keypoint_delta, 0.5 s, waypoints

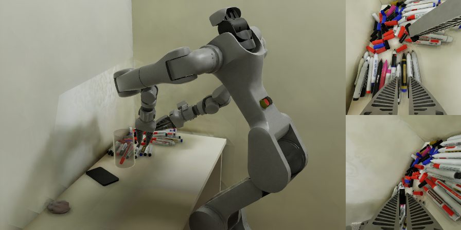R -98 798 1993, -88 45 16, 48 80 35, 14. L -151 847 1896, -13 93 35, 97 19 -12, 25. Base. Camera 894, 0 34 94, 100 0 0

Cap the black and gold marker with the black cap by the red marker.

R508516500497482504479462494 L497512507494498501503500500 B500500500
